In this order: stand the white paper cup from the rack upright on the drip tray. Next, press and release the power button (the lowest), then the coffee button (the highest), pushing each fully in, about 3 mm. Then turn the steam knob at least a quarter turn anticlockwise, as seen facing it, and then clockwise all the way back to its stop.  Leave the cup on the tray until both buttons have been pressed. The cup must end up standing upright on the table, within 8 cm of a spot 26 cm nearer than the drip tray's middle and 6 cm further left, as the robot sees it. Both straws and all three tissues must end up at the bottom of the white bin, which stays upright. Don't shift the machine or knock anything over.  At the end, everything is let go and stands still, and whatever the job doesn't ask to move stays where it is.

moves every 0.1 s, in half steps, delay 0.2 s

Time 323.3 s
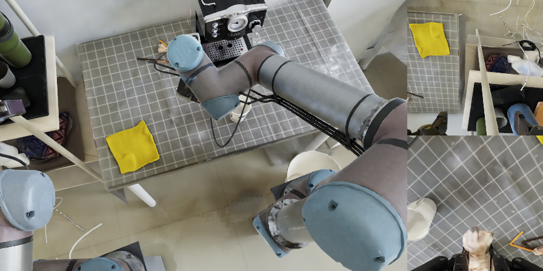C569 R500710377511593534409496541025 L389648318483588545406499467088

R733514466484532510490
R733524479484532510490
R734530487484530510490
R734534491484530510490
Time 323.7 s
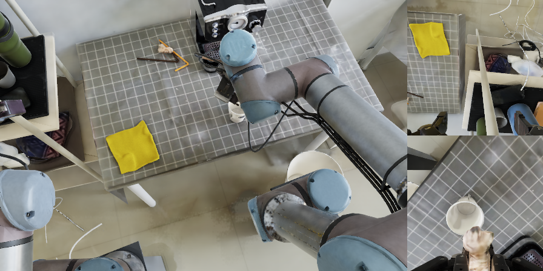C569 R528709371511596526416495554025 L389648318483588545406499467088

R735536494484530510490
R733540488484532510490
R733542484483532512490
R732548472483532512490
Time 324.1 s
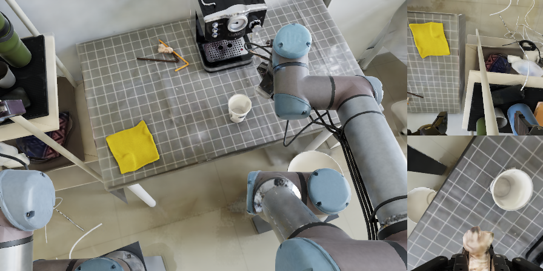C569 R553712370510598519423496563025 L389648318483588545406499467088

R730554462483532512490
R721564443483534512490
R715572429482534514490
R696586402481536513490
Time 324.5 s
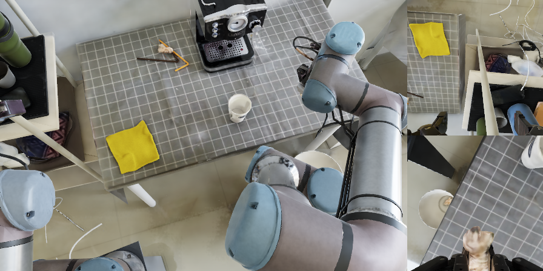C569 R585717368508599510433498574025 L389648318483588545406499467088

R680594381481536513490
R651608359483534512490
R626620341483532512490
R599640341486530511490
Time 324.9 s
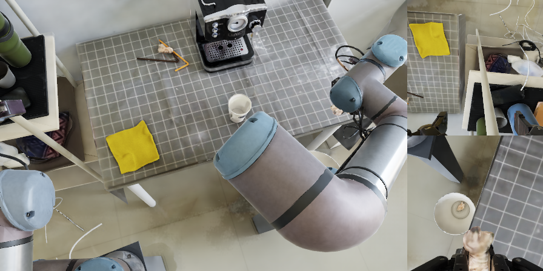C569 R610727358504600502445501584025 L389648318483588545406499467088

R580658345487526509490
R561682365489522508490
R546698384490520506490
R531714411493514506490
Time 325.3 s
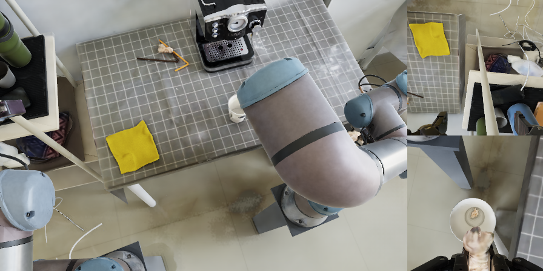C569 R624743339499600495456504590025 L389648318483588545406499467088

R519722432494512504490
R508728455496508505490
R499732473496506503490
R493738486
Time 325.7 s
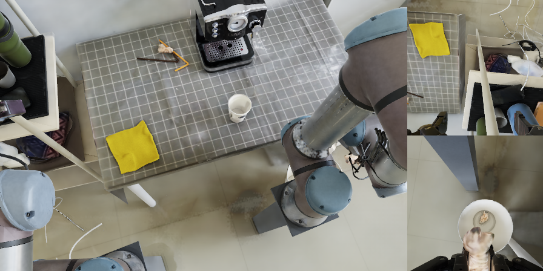C569 R630768328497600492462506592025 L389648318483588545406499467088

R489742495
R488746501
R486746502
R485746504
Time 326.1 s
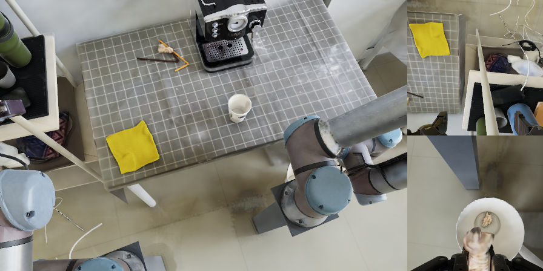C569 R631796326496600491464507593025 L389648318483588545406499467088

R486744507
R487744505
R487742505
R489742504
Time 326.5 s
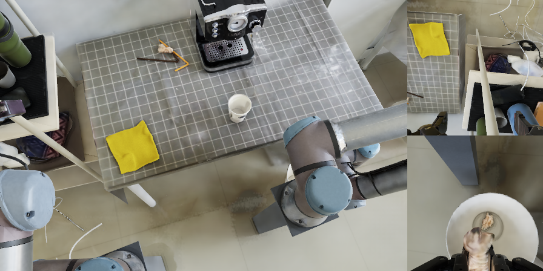C569 R631825327496599491464507593025 L389648318483588545406499467088

R490742502
R490742502
R491742500
R491742500
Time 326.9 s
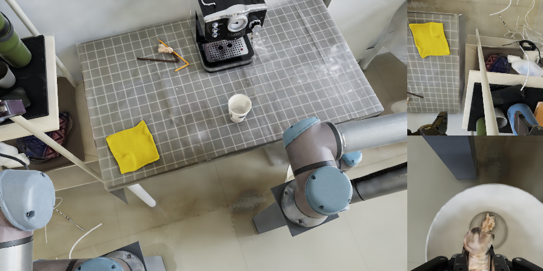C569 R630851327496599491464507593025 L389648318483588545406499467088

R492740498
R494736499
R494732499
R494708499
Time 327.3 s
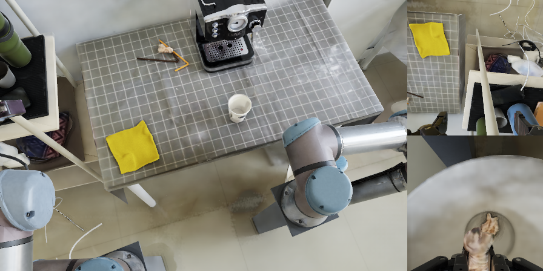C569 R630884327496599491464507593025 L389648318483588545406499467088

R494686499
R494644499
R494608499
R494568499
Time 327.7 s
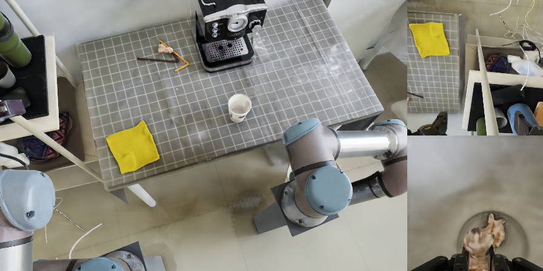C569 R630909327496599491464507593025 L389648318483588545406499467088

R494540499
R494522499
R494510499
R494506499
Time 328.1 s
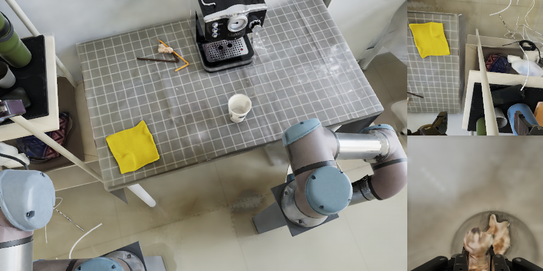C569 R630919327496599491464507593025 L389648318483588545406499467088

R496502500
hold
hold
hold
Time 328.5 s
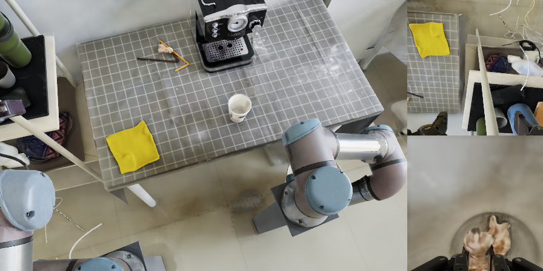C569 R629921327496599491464507593025 L389648318483588545406499467088

hold
R500498500500500500538
R500498500500500500538
R500498500500500500538
R502498501500500500538
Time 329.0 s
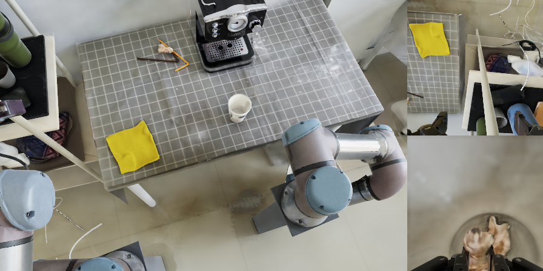C569 R629921327496599491464507593025 L389648318483588545406499467088

R504486500500500500531
R504474500501500498516
R503442499
R502412501
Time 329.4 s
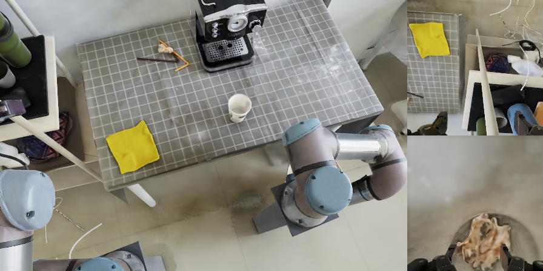C569 R629920327495599491464507593062 L389648318483588545406499467088

R500366500
R500330500
R500298500
R500278500
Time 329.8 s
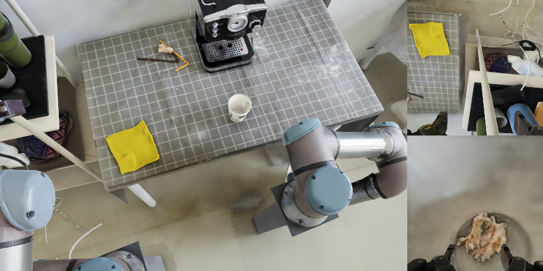C569 R629910327496600491464507593063 L389648318483588545406499467088

R500266500
R500260500
R499258497
R499256497
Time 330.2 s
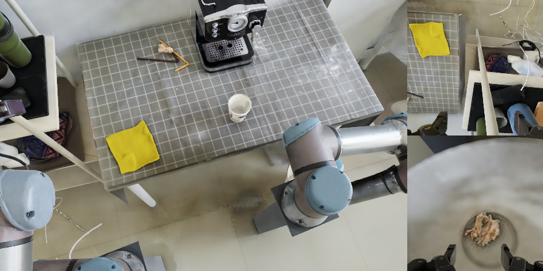C569 R629884327496600491464507593063 L389648318483588545406499467088

R499256497
R500256496
R499256493
R500256491
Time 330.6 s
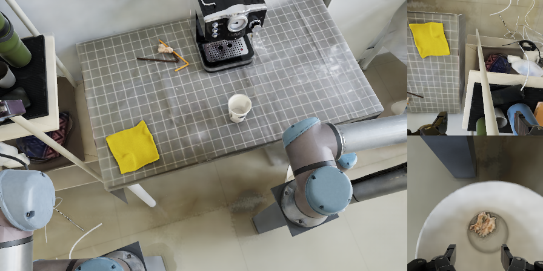C569 R629855327496600491464507593063 L389648318483588545406499467088

R498256490
R498258490
R498258490
R496258489
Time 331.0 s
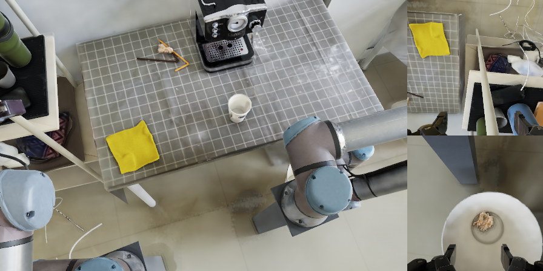C569 R630825327496600491464507593063 L389648318483588545406499467088

R495258491
R492260494
R487260505
R480262515501500498500
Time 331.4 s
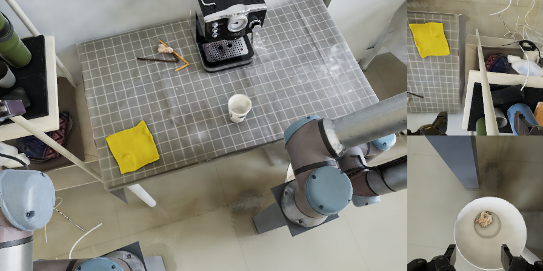C569 R631795326496600491464507593063 L389648318483588545406499467088

R469266538502500496500
R462266557503500495500
R450274587504502491500
R441284611504502486500
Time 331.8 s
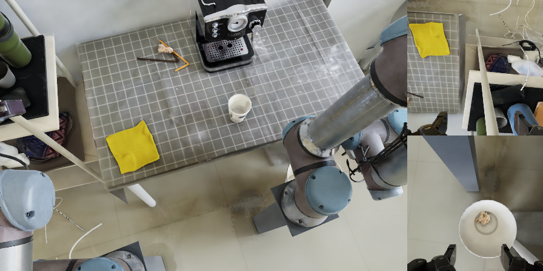C569 R630768328497600491464507593063 L389648318483588545406499467088

R423310636505502485500
R412332653506504483500
R385358656508504479500
R364376653508504479500
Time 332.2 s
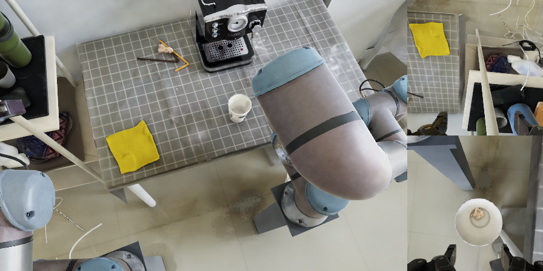C569 R623743340501600493465507593063 L389648318483588545406499467088

R334398636510504478500
R313412620510504478500
R294430595510504478500
R280442578510504478500
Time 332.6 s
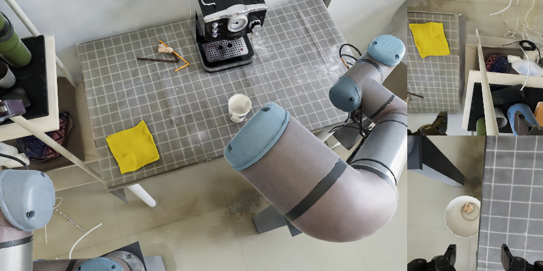C569 R608727359510599496467507594063 L389648318483588545406499467088

R271456558508504477500
R265466544508504477500
R262476531508504477500
R260480522510504478500
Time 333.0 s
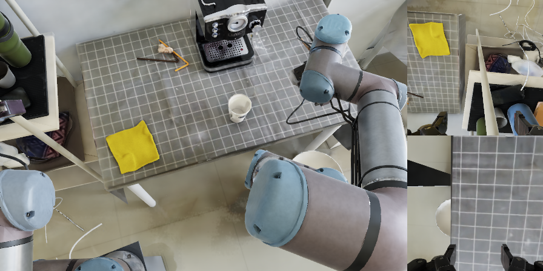C569 R582720369519598499470506595063 L389648318483588545406499467088

R258484516509504480500
R258486512509504480500
R256488511509504480500
R255490513508504479500
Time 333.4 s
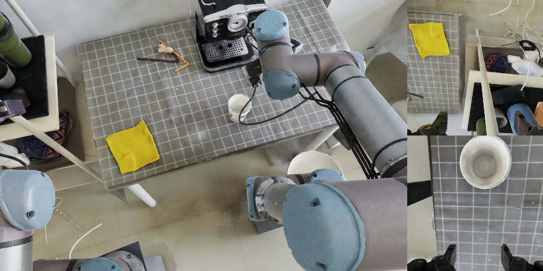C569 R554717373528596502472506596063 L389648318483588545406499467088

R256494520508504479500
R258500530508504479500
R262508549508504477500
R267516567508504477500
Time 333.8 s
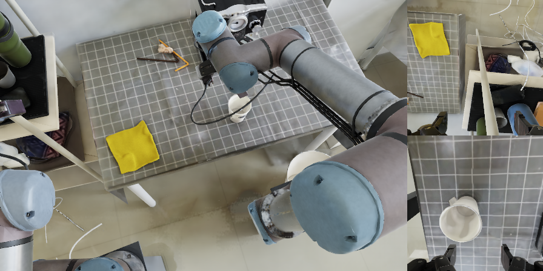C569 R525716375536593505474505596063 L389648318483588545406499467088

R278526590508504477500
R287534610508504477500
R304544631508504477500
R317552648510504478500
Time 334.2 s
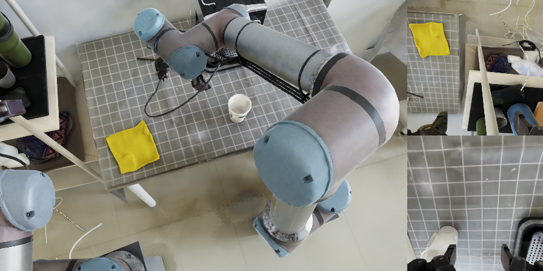C569 R497717383544589507476504597063 L389648318483588545406499467088

R332560664510502478500
R345564674508502479500
R354566679508502479500
R363568679508504479500
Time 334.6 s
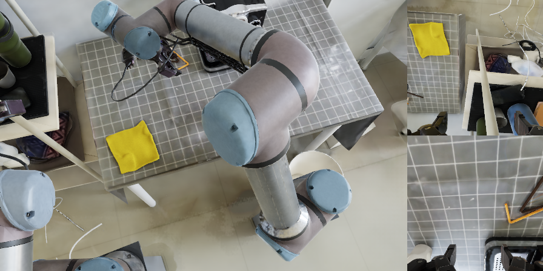C569 R474722400552585510478502598063 L389648318483588545406499467088

R378562661507504481500
R392558644505504485500
R419546610505502489500
R442536581504502491500
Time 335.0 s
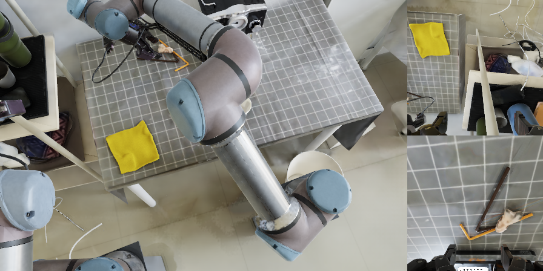C569 R457729421559580512480501598063 L389648318483588545406499467088

R465524550503500495500
R480516528
R491510515
R497508507
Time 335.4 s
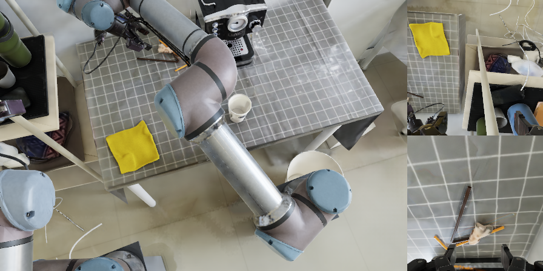C569 R449734432562577512480500598063 L389648318483588545406499467088

R498506504
R499504502
R499504502
hold
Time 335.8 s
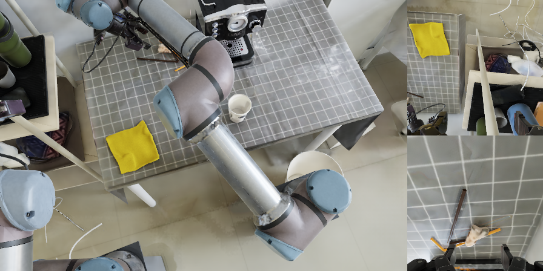C569 R448734434563577513480500598063 L389648318483588545406499467088

hold
hold
hold
hold
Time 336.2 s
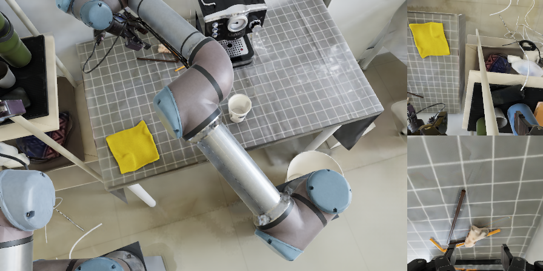C569 R448735434563577513480500598063 L389648318483588545406499467088

hold
R511508501
R522516504
R547536509
R570550515
R573566514
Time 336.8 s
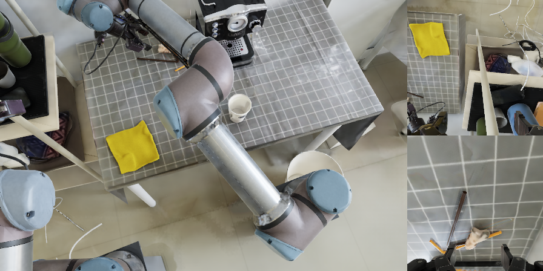C569 R448736434563577513480500598063 L389648318483588545406499467088

R569574513
R555568510
R540558508
R526538506
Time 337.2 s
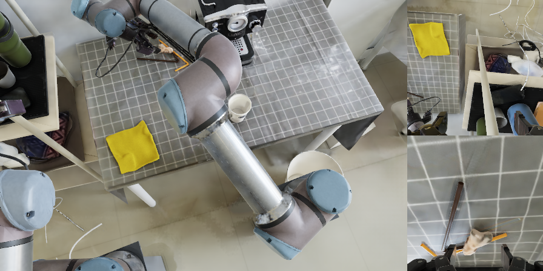C569 R456744435563577513480500598063 L389648318483588545406499467088

R515522505
R509510504
R505502503
R503498504
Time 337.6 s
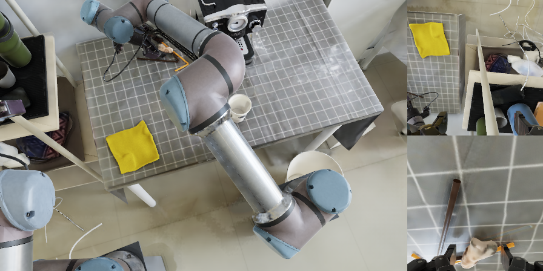C569 R460750436563577513480500598063 L389648318483588545406499467088

R503498504
R501496503
R501496503
hold
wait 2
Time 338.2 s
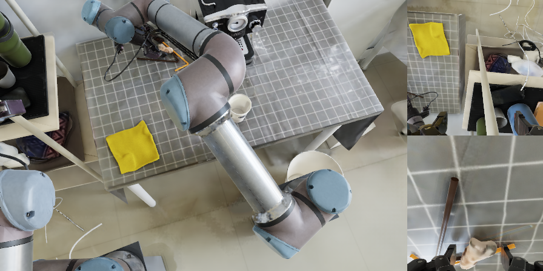C569 R460750436563577513480500598063 L389648318483588545406499467088

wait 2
R500500500500500500460
R500500500500500500460
R500500500500500500460
hold
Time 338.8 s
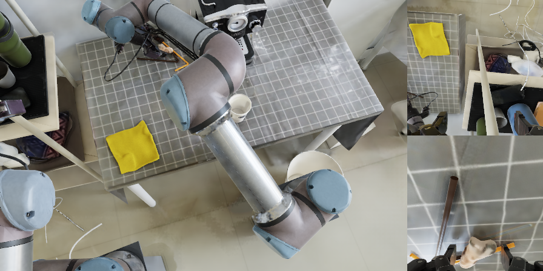C569 R460750436563577513480500598063 L389648318483588545406499467088

R500500500500500500460
R500500500500500500465
R500500500500500500469
R500500500500500500469
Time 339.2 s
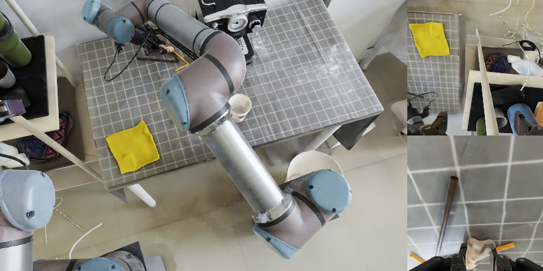C569 R460750436563577513480500598032 L389648318483588545406499467088

R500500500500500500469
R500500500
hold
R500500500
R500500500
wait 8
R498494499
R495488497
R486462496
R476438495
R466412493
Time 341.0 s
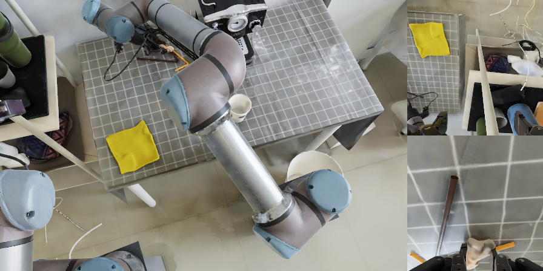C569 R460750436563577513480500598031 L389648318483588545406499467088

R459392489
R462402491
R468418492
R479448492
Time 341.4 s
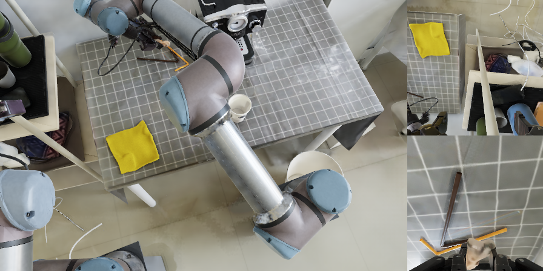C569 R457740436563577513480500598031 L389648318483588545406499467088

R487472494
R492488494
R495498496
R497504496
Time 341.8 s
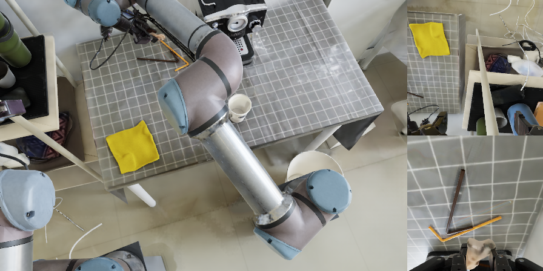C569 R454731435563577513480500598030 L389648318483588545406499467088

R497506496
R499506497
R498506499
hold
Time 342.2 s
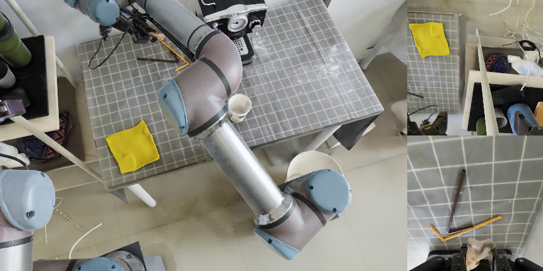C569 R454731435563577513480500598030 L389648318483588545406499467088

hold
hold
hold
hold
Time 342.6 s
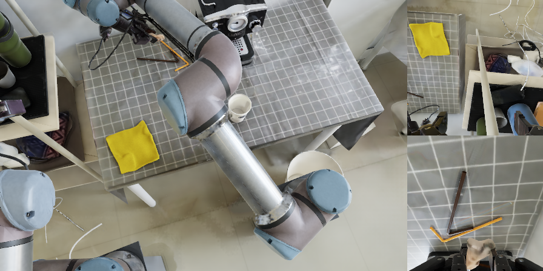C569 R454731435563577513480500598030 L389648318483588545406499467088

hold
R510494489500502500490
R517488477501504503490
R537478449501508507490
R554464424502510510490
R579450389504514515474
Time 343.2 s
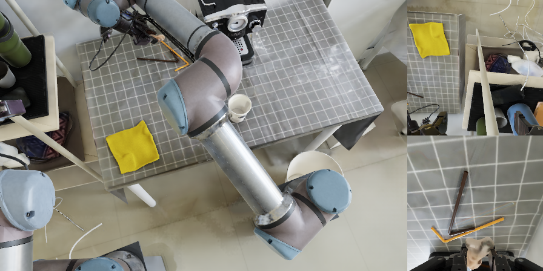C569 R454732434563577512481500598028 L389648318483588545406499467088

R601440362504518520474
R615432340505520522474
R627428325504522524490
R633428317505522527490
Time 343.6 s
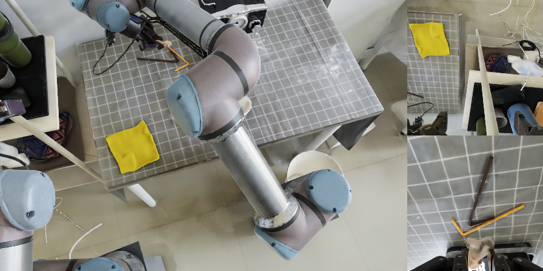C569 R462726422559580510486498599026 L389648318483588545406499467088

R635428312505522527490
R644432316505522527490
R653436320504524529490
R670446337506524529490
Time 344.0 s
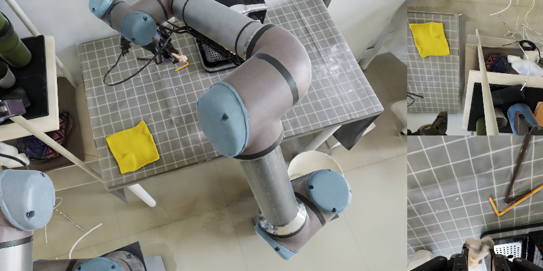C569 R478717401551586506495495600026 L389648318483588545406499467088

R683454352506526529490
R698468375506526529490
R711480396506526529490
R722496423506526529490
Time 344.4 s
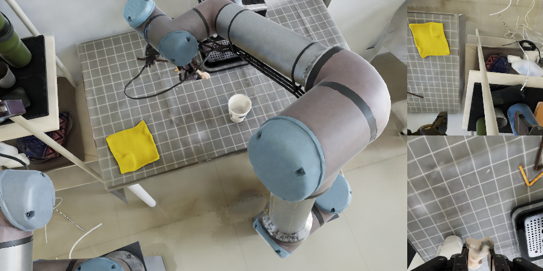C569 R497710381541591503506493600026 L389648318483588545406499467088

R728508444506524529490
R734520464506524529490
R734528478505524527490
R736532487505522527490
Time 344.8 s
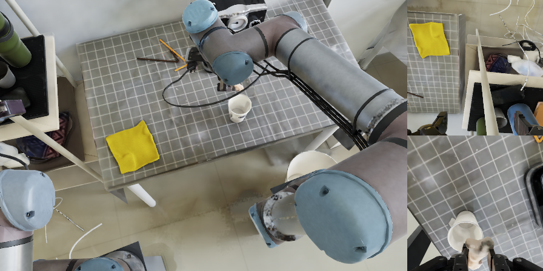C569 R524708371530595502518493598026 L389648318483588545406499467088

R735534494505522527490
R735536494505522527490
R734538491507524528490
R732544481507524528490
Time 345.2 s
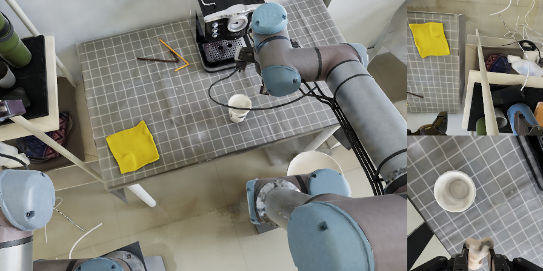C569 R553712369518598501528494596026 L389648318483588545406499467088

R732548472507524528490
R727558454507526528490
R720566440507526528490
R706578416506526529490
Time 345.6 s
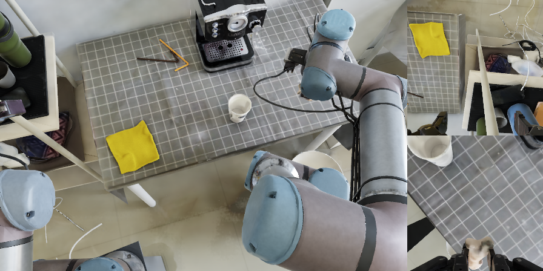C569 R581717368507600501538496592026 L389648318483588545406499467088

R690588393508526530490
R660602367508526530490
R632612346506526529490
R603634343507524528490
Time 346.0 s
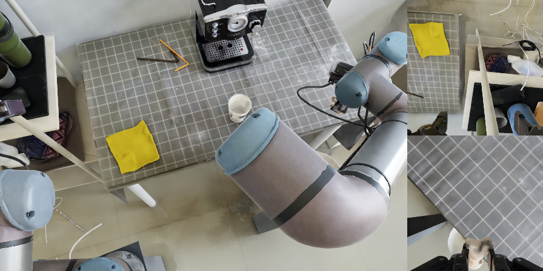C569 R607726359495600503548500587026 L389648318483588545406499467088

R582652344506522525490
R560678367506518520490
R544698388505516518490
R528714422505512513490
